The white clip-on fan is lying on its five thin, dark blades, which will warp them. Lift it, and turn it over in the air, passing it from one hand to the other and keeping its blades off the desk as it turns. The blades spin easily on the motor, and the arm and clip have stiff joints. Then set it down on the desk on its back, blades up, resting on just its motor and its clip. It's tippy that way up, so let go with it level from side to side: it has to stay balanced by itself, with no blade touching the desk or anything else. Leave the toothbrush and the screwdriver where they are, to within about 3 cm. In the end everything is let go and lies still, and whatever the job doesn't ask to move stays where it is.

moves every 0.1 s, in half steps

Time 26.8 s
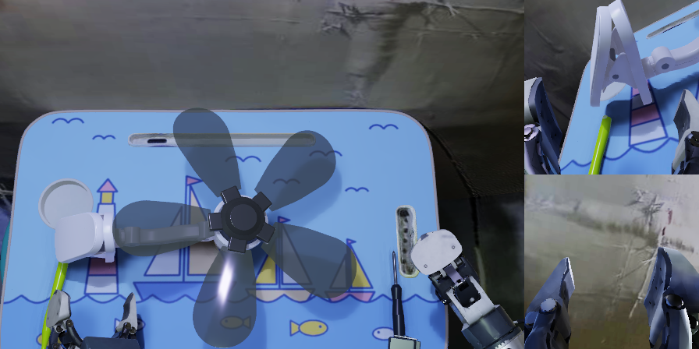C572 R552743312445499584483402488059e636682260 L448761299497500600587549503092e434701187

done
